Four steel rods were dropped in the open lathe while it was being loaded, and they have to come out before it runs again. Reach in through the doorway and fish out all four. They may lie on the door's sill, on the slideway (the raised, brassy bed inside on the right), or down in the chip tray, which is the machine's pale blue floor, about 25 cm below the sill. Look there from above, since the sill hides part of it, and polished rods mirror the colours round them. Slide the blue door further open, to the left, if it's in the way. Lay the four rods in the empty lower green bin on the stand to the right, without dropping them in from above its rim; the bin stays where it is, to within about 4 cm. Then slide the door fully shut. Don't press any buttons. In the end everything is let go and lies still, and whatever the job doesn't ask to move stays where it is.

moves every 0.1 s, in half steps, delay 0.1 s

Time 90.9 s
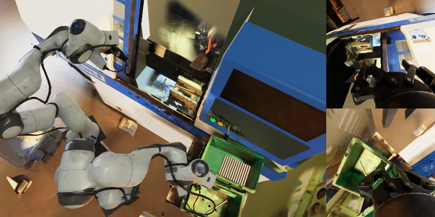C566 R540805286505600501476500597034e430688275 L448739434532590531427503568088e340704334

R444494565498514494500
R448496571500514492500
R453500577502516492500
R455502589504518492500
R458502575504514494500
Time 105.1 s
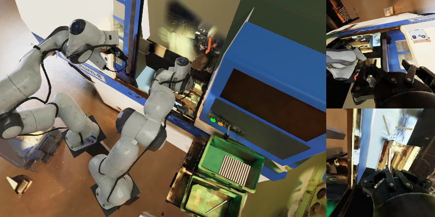C566 R535820422508600503530495595011e480712320 L448739434532590531427503568088e340704334

R494500494
R496500496
R496500496
R496498496
R498498496
R488484473500496502490
R479470447500494502490
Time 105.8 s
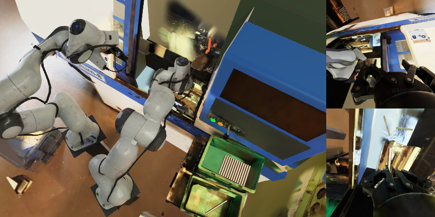C566 R534821422508600503530495595011e479711319 L448739434532590531427503568088e340704334

R469458424500492502490
R474458429500494500490
R469458424500492500490
R467460422500492498490
R465462418502490500490
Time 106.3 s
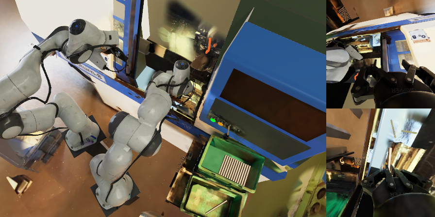C566 R530814409505600502525497597011e473703311 L448739434532590531427503568088e340704334

R472470434502492498490
R472470430502494498490
R471470426502494496490
R467468420502492498490
R476470433502494496490
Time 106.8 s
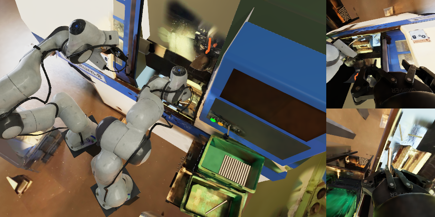C566 R524810396504600501520498598011e463696303 L448739434532590531427503568088e340704334

R476468429502494496490
R476468427504494494490
R475466419504492494490
R482470433504494494490
R486468429504494494490
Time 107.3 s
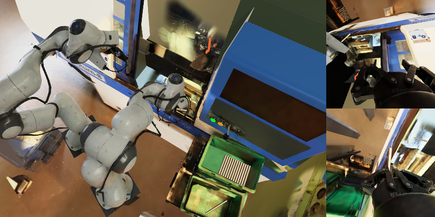C566 R519806382503600500516499599011e451691295 L448739434532590531427503568088e340704334

R489466424504494494490
R491464416504494494490
R496466430502496494490
R500462426502494492490
R501460424502494494490
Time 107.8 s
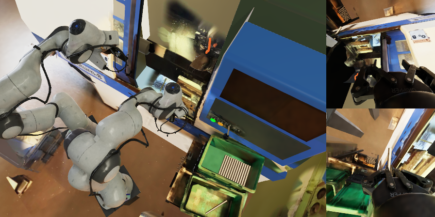C566 R517803368505600500513499599011e439688288 L448739434532590531427503568088e340704334

R503456414502492494490
R502460430502494496490
R506456428502494494490
R510456427502494494490
R515452419502492496490
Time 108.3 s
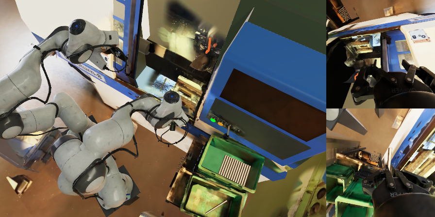C566 R518798354507600499509500600011e428688282 L448739434532590531427503568088e340704334

R514458435504494496490
R518456433504494496490
R520456431504494496490
R523454420502492496490
R520460435502494496490
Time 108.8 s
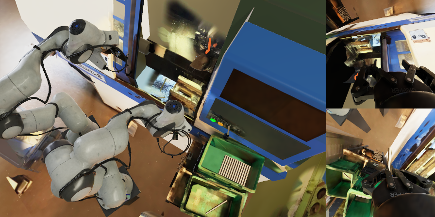C566 R521793340508600500505500600011e421690277 L448739434532590531427503568088e340704334

R524460430502494494490
R528460426500494494490
R533458416498492494490
R530462428498492494490
R533464422496492492490
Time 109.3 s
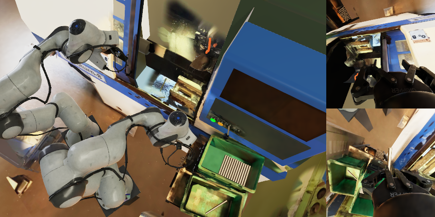C566 R525789327508600502502498600011e416691274 L448739434532590531427503568088e340704334

R535466418496492492490
R539466408494492492490
R531470422496494492490
R533474418496494494490
R533476416494494494490
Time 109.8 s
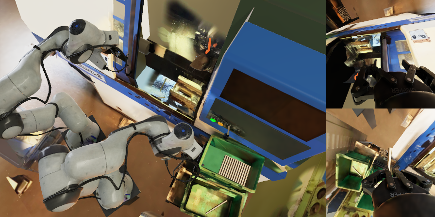C566 R530786314509600502498498600011e414692272 L448739434532590531427503568088e340704334

R536478404494494494490
R531480420494496494490
R533484418494494494490
R535488414494494494490
R540492405494494494490
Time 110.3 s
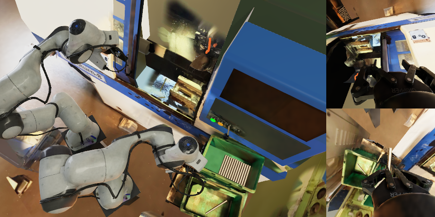C566 R534786300510600502495499600011e414692271 L448739434532590531427503568088e340704334

R537492420494494494490
R541500419494494494490
R547508419492492494490
R555518411492492496490
R551518423492494496490
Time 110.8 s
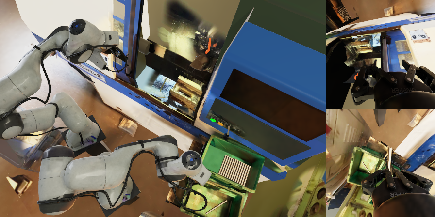C566 R537787286511599502492499600011e415692271 L448739434532590531427503568088e340704334

R559528422492492498490
R565536422492490498490
R571542416490488499490
R566534426490490501490
R570538428488488501490
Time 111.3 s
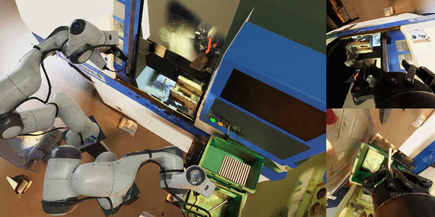C566 R542794274511599503487499599011e421690270 L448739434532590531427503568088e340704334

R576542429488484501490
R584550423488482501490
R574542433488486501490
R578550439490484501490
R581556445490482501490
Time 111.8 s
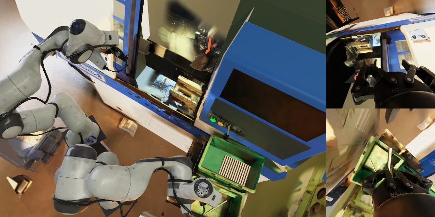C566 R549802264510599501478501598011e434688271 L448739434532590531427503568088e340704334

R587564449492478500490
R578554459494482500490
R578562463494482500490
R578570467494482500490
R580578467494480500490
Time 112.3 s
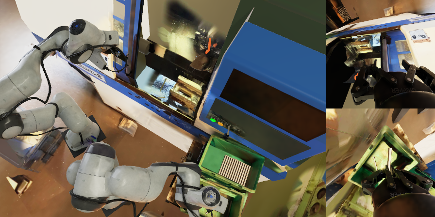C566 R556812258510600501466502594011e449689273 L448739434532590531427503568088e340704334

R572566472494486500490
R570574472492486500490
R571580474492486498490
R569588476492486498490
R561574478492488498490
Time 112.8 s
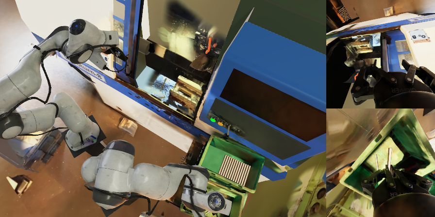C566 R563825255509600502458502591011e464692276 L448739434532590531427503568088e340704334

R557580481494490500490
R555578485494490498490
R551576487494492498490
R547572485494494498490
R543556487496494498490
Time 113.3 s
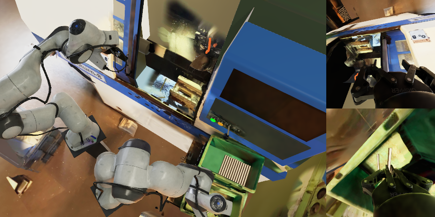C566 R567838253508600501454503589011e477697278 L448739434532590531427503568088e340704334

R541548487496496498490
R539540490496496496490
R535534490496496496490
R534532492496496496490
R532530492
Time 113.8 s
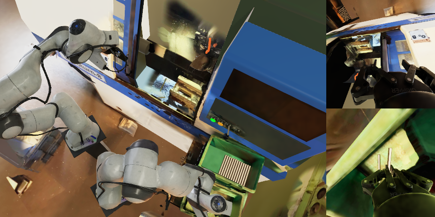C566 R568845253508600501453503588011e483701279 L448739434532590531427503568088e340704334

R532530492
R532532492
R532530494
R532524494
R532518494
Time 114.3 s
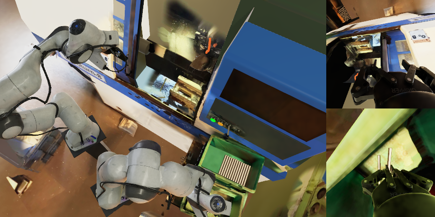C566 R568848252508600501453503588011e485702279 L448739434532590531427503568088e340704334

R532514494498498498514
R530512492498498496509
R526512492498498498509
R520512495
R516512495
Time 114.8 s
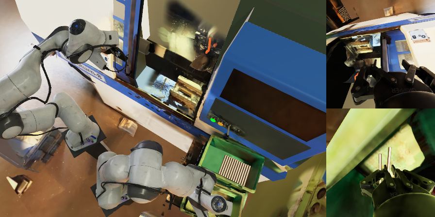C566 R570848252509600501453504588020e487703279 L448739434532590531427503568088e340704334

R514512497
R514512497
R514512497
R514512497
R514512497
R514512497
R512510497
R510508497
R506504498
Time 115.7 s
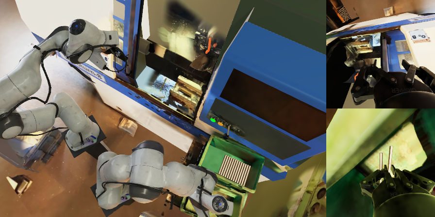C566 R572850252509600500452504588020e488704279 L448739434532590531427502568088e340704334

hold
hold
hold
hold
hold
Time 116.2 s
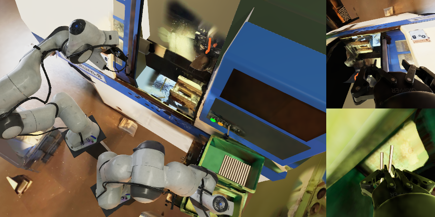C566 R572850252509600500452505588020e487704279 L448739434532590531427502568088e340704334

hold
R494462502
R488426505
R475382512502500498500
R455346521504502498500
R449370523
R426370537508504498500
